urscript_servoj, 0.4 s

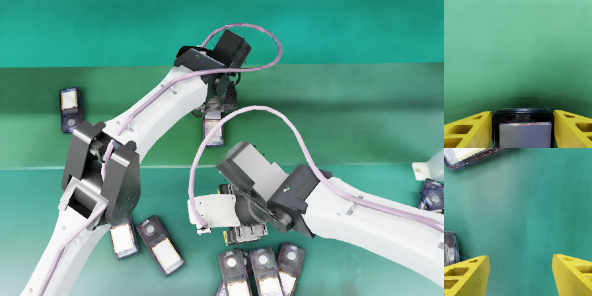R joints 49 95 58 -29 -11 -50, 222 -12 67, 12 42 -90, 97 14 20, 50. L joints -34 152 137 -55 -14 -32, 507 15 25, 41 1 -91, 1 -100 -1, 46. Camera 13 0 763, 45 -1 -89, -2 -100 0
servoj([0.8520, 1.6606, 1.0045, -0.4976, -0.1839, -0.8657]) # right
rq_move(119) # right
servoj([-0.5935, 2.6500, 2.3975, -0.9639, -0.2409, -0.5641]) # left
rq_move(130) # left

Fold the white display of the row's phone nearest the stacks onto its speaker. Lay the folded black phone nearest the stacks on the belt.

servoj([-0.5898, 2.6677, 2.3798, -0.8951, -0.2480, -0.5385]) # left
rq_move(144) # left
